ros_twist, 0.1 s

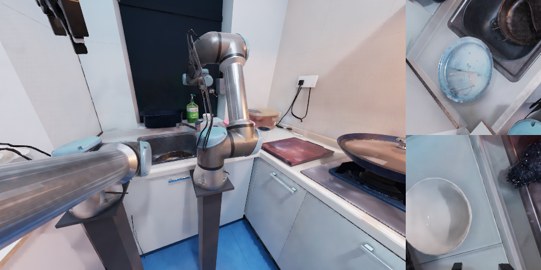R 727 -389 411, 25 -8 -96, -93 25 -26, 34. L 19 157 698, 49 22 -84, -59 -62 -51, 88. Camera -425 -63 607, 89 -25 -38, -26 -97 1

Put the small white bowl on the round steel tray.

right_twist: {linear: {x: -0.002, y: 0.003, z: 0.003}, angular: {x: -0.04, y: 0.04, z: 0.00}}
right_gripper: {position: 0.034}
left_twist: {linear: {x: -0.016, y: 0.006, z: -0.003}, angular: {x: 0.02, y: -0.03, z: 0.03}}
left_gripper: {position: 0.088}
